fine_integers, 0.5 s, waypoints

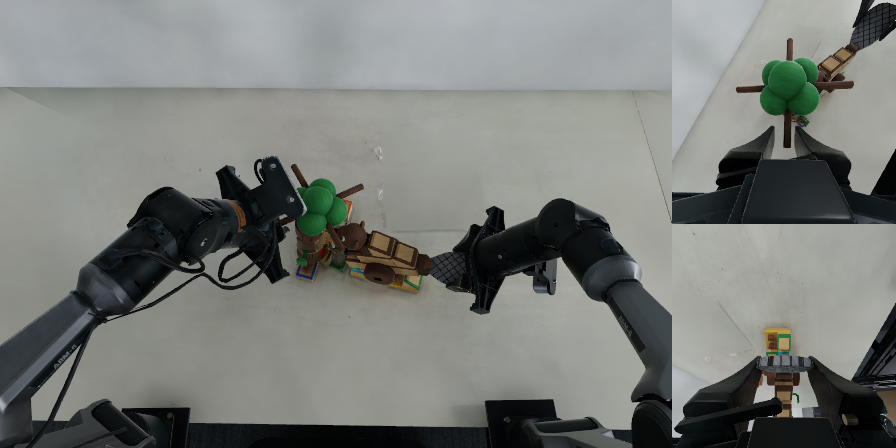R 253 -190 133, 10 38 -92, -96 27 1, 56. L 286 93 230, 41 -30 -86, -85 -48 -24, 24. Camera 2 2 849, 42 1 -91, 1 -100 0
25281,-18986,13288,-16957,22322,3590,5592,28566,9272,23047,25369,-15857,8169,2412

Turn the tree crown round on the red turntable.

25595,-17972,14824,-17037,22292,3269,5324,28483,9013,22598,25331,-16016,7967,2472
